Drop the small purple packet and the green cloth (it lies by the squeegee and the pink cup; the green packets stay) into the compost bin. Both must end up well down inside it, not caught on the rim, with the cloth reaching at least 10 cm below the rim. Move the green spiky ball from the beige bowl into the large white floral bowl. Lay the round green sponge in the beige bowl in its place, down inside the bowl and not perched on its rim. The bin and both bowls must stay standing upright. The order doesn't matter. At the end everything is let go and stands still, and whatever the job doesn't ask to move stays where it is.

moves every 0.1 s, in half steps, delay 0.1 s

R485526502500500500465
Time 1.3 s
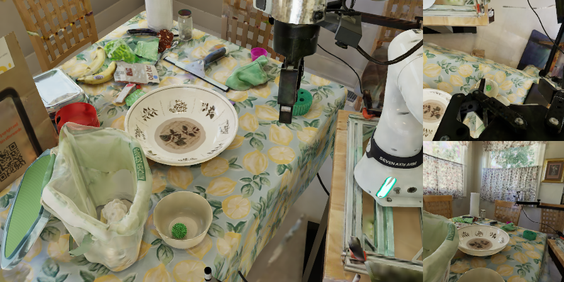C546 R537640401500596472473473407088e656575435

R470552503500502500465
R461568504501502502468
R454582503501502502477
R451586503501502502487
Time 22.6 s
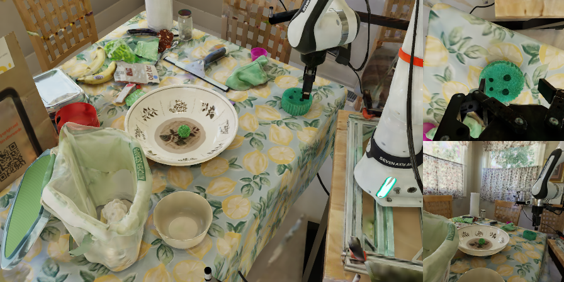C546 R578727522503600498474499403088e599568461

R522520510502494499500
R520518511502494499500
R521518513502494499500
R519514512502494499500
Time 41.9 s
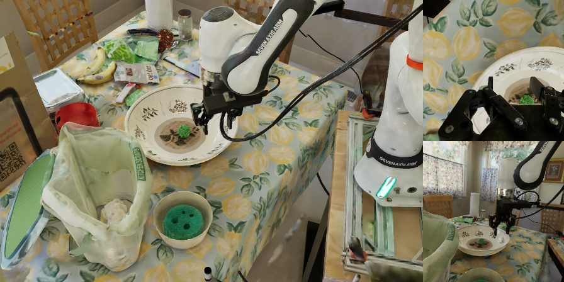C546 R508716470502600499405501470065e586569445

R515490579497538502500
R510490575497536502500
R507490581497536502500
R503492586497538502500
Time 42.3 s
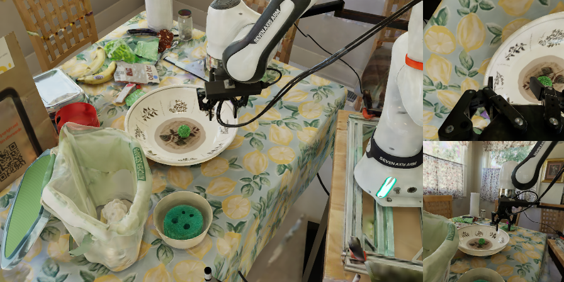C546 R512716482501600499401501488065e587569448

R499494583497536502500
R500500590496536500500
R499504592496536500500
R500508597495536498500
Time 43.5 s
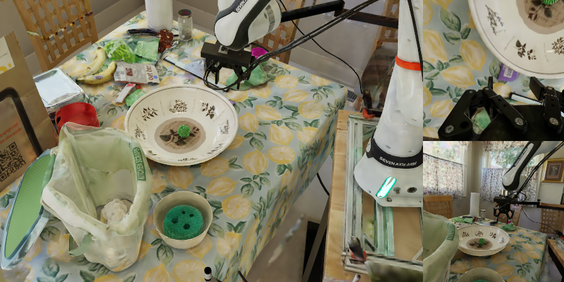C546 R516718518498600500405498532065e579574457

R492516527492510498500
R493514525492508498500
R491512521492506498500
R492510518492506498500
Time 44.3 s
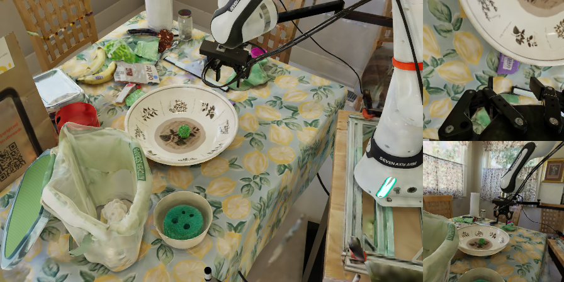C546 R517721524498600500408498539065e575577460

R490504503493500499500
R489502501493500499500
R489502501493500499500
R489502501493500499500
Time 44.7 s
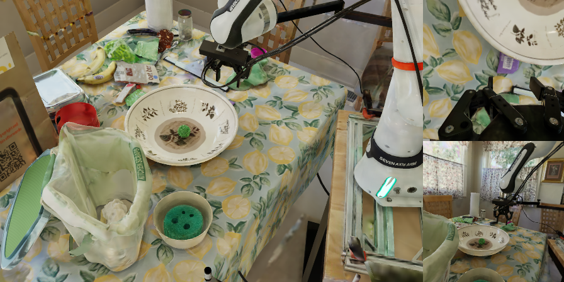C546 R517722525498600500408499539065e575577460

R491502500493500499500
R494502501
R496502500
hold
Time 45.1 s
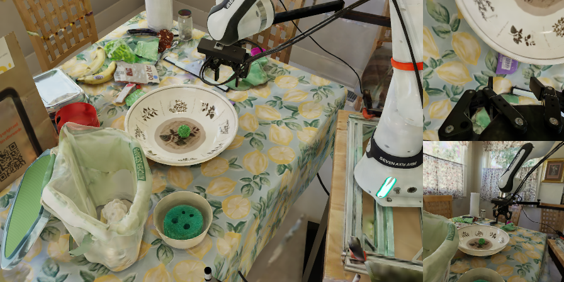C546 R516722525499600497408500540065e574578461

hold
R500500496
R501498497
hold
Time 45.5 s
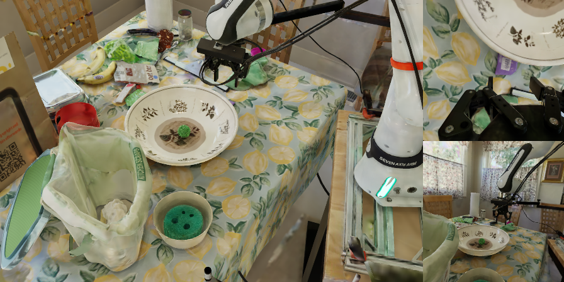C546 R515722525499600497408500539065e573578461

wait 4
R502508499497504502500
R500518500491508505500
R500530500488510507500
R499538503488510507500
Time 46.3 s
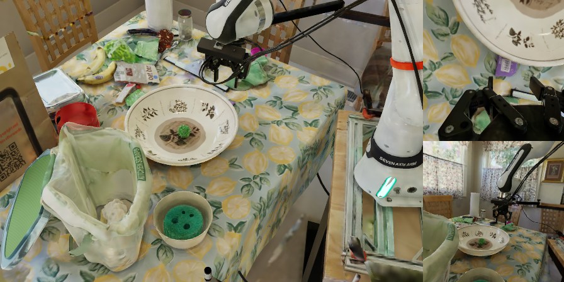C546 R515723525497600494409500542065e573579462

R497542506488510507500
R493542508487512505500
R491542508485512506500
R491542508485512506500
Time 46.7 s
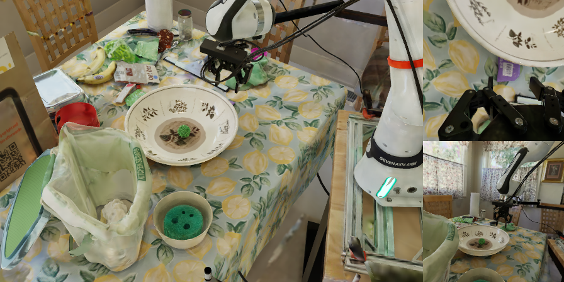C546 R516727525492599488412499547065e572581466

R492542509485512506500
R492544509487512505500
R491546505490508503500
R490546503494504501500
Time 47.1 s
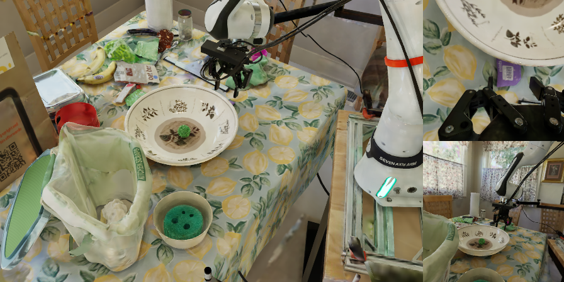C546 R515732525488597481415499552065e570584470

R490546499
R490542499
R493536499
R496528505
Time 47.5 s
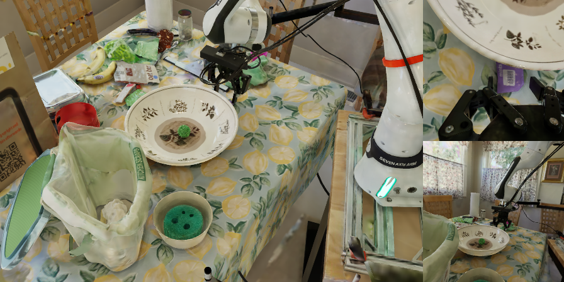C546 R514738524487597478415501553065e568588473

R497524506
R496524509
R496528509
R496530509
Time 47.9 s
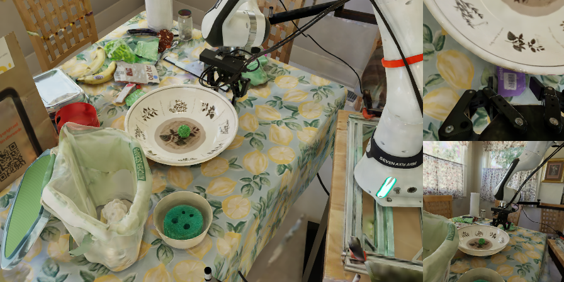C546 R514740523487596477415501553065e566589473

R499526510506502499500
R498522513506502499500
R498516513507502501500
R498512513507502501500
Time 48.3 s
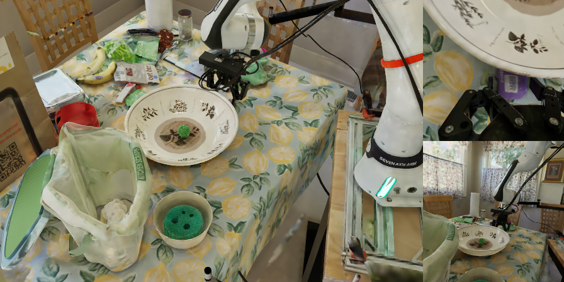C546 R513742522487596477415502553065e565590474

R500512512507502501500
R501512513506502499500
R503512510
R503508505
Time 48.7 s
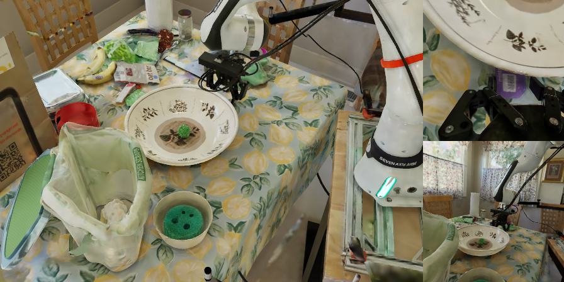C546 R513742523487597478415500553065e565591474

R499504503
hold
hold
hold
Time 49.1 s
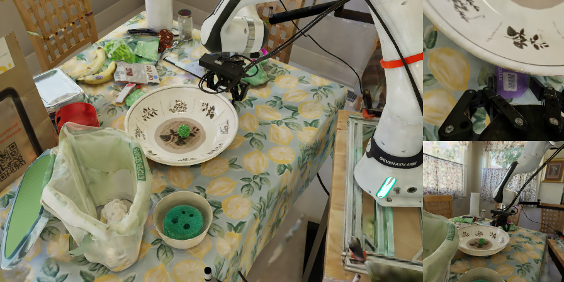C546 R513744524487597480415500553065e565591474

hold
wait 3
R502500499500500500495
R502498499500500500495
R502498499500500500491
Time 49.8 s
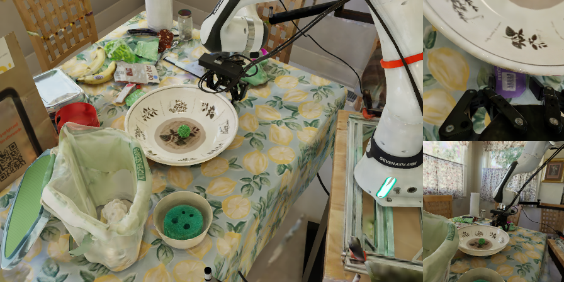C546 R513743524487597480415500553062e565591474

R502498499500500500495
R502498499500500500491
R502498499500500500495
R502498499500500500460
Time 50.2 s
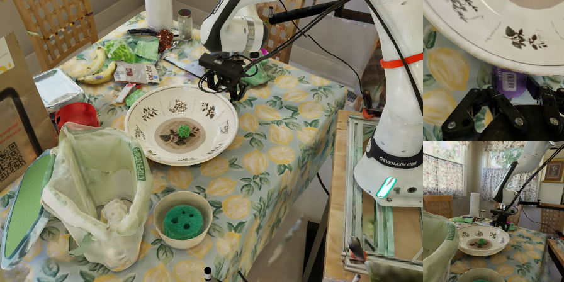C546 R513743524487597480415500553052e565591474

R502498499500500500460
R502498499500500500460
R502498499500500500460
R502498499500500500460
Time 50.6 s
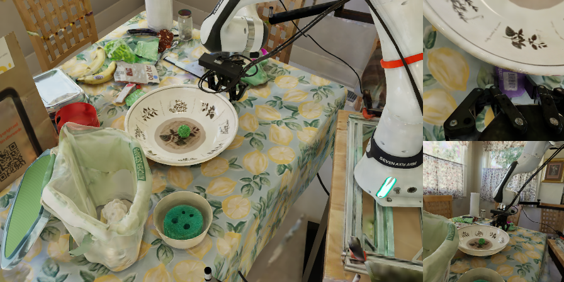C546 R513743524487597480415500553048e565591474

R502498499500500500460
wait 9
R505486504
R509474511502500499490
R513456523508500493490
R519442529513500490490
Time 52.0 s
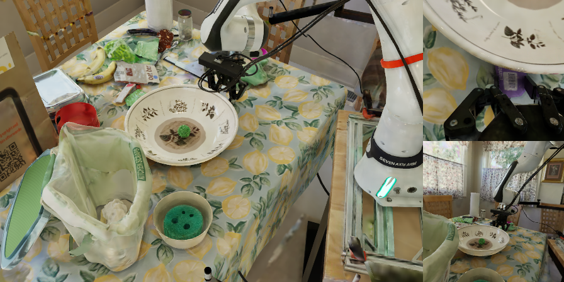C546 R513742525487597481416499554047e565590474

R519426526518498487490
R518416520520498486490
R514406508521498484490
R510400501522500485490
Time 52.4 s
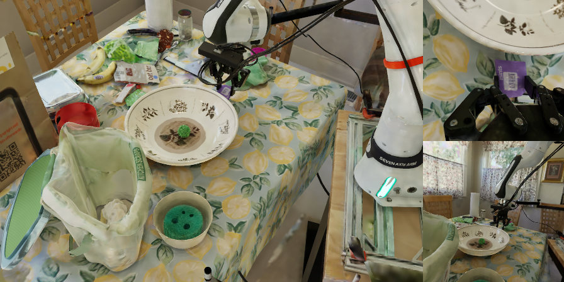C546 R515733531493599489416499553047e568585469

R504392486518500487490
R500386472513500490490
R483390438505500493490
R470394411
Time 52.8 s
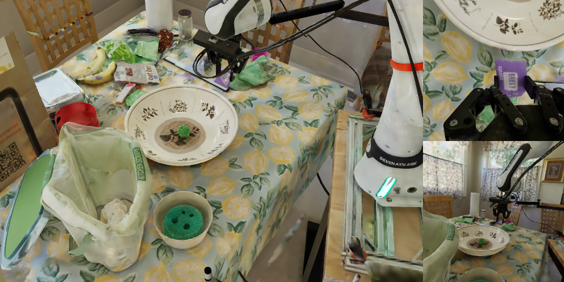C546 R514718530498600500416499554047e573578460

R463414399
R464430401
R469444409
R483462438
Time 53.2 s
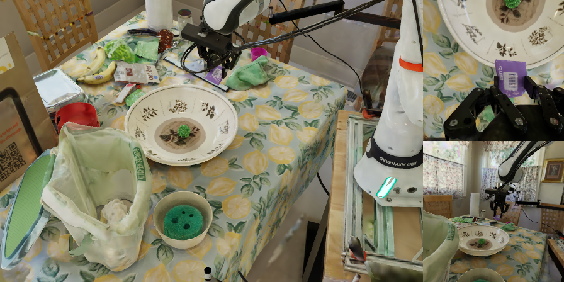C546 R507706516498600500416499554047e582572454

R483466441
R478466437
R469462425
R473466437
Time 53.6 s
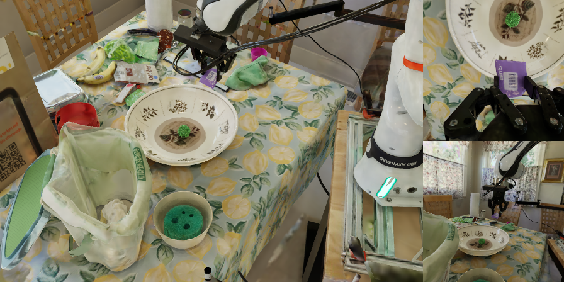C546 R503701507499600500416499554047e585570451

R471464433
R471464433
R465462426
R471468441
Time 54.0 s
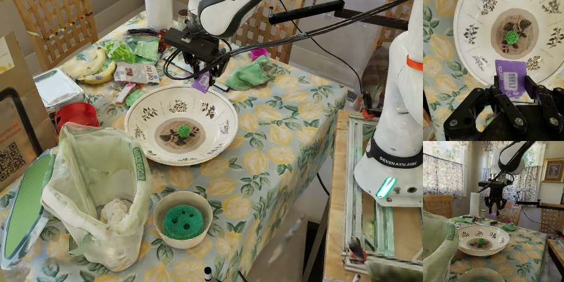C546 R498697497498600500416499554047e588569449

R467466438
R464464437
R458462430
R466468444
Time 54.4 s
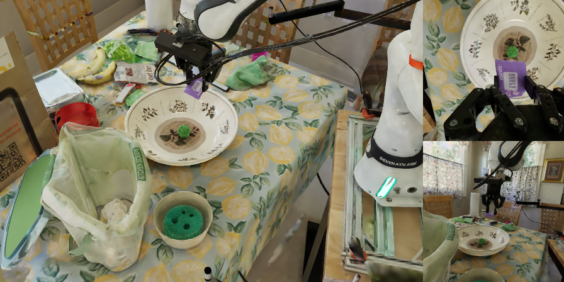C546 R493694487498600499416499554047e589568447

R462468441
R461468439
R456464431
R463470443
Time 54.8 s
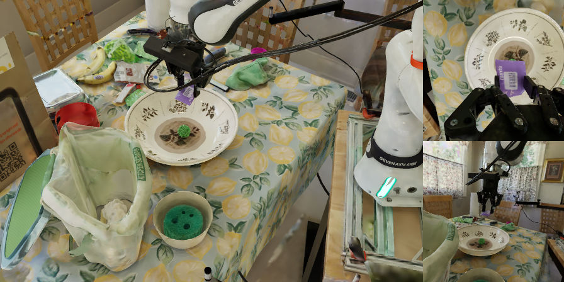C546 R488690477498600499416499554042e590568445

R462470441502498496462
R460470438502498495469
R500500500500500500476
R500500500500500500483
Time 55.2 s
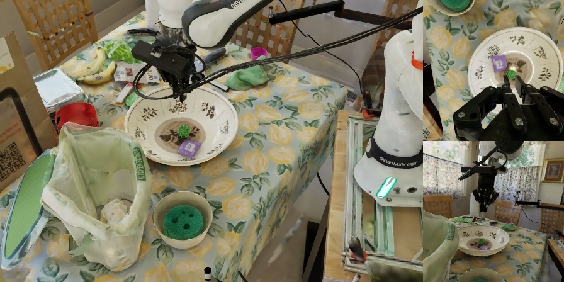C546 R483687467498600499416498554015e589568443

R506504515500500500488
R499500507
R497498502
R497498502
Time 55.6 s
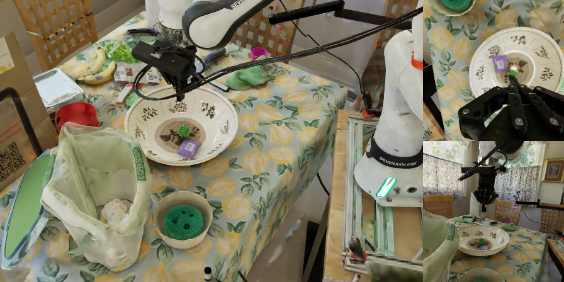C546 R484687468498600499416499554000e589568443

R498528508500494500540
R498556513499492498540
R499572514499490498540
R496592518497488495540
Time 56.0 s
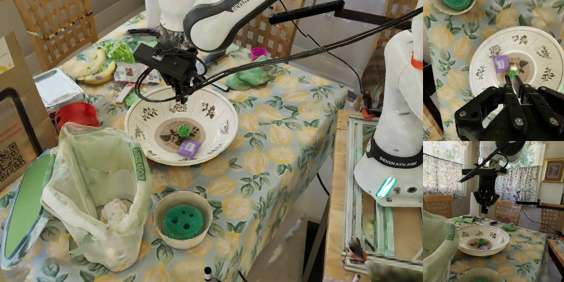C546 R485690468498600499415499553016e588568443

R493602520497486495540
R490608522496484493535
R487586517497486495527
R486586515497486495518
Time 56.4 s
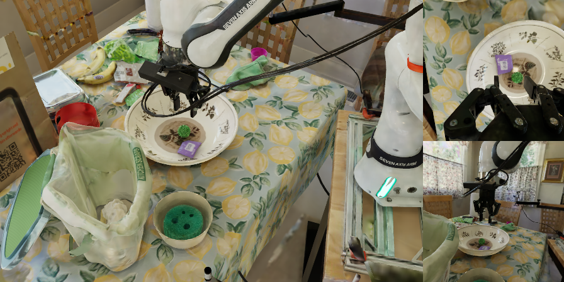C546 R487703470502600498413502549052e581571443

R481586515497486495509
R479588516495484496500
R477578516495486496500
R477574516495488496500
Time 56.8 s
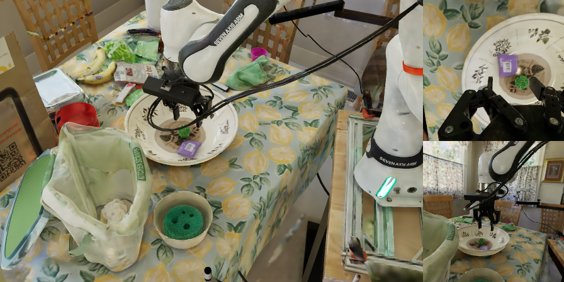C546 R488714472505600497410505544066e574575444

R477564513496490498500
R475558509496490498500
R477550508497492499500
R476544507497492499500
